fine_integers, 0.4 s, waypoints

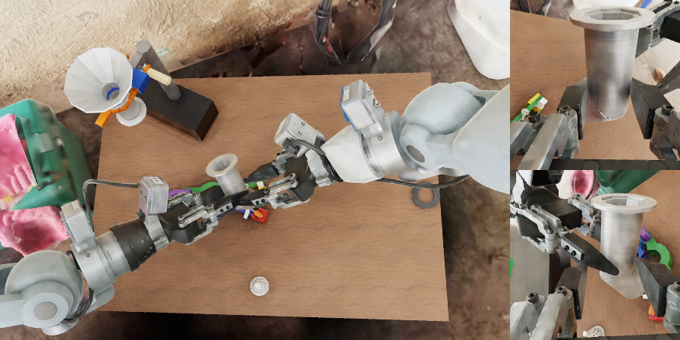R 301 -105 273, -15 85 -51, 85 -15 -51, 44. L 304 -88 256, 51 -79 -32, -50 -58 64, 34. Camera 147 -199 967, 26 11 -96, 3 -99 -11
30134,-10452,27288,-18122,-11344,-4554,4353,30412,-8806,25629,20013,-2520,9280,3381

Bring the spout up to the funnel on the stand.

25150,-10832,25112,-18078,-12794,-5225,4144,33150,-10436,24044,19690,-4155,10897,1975
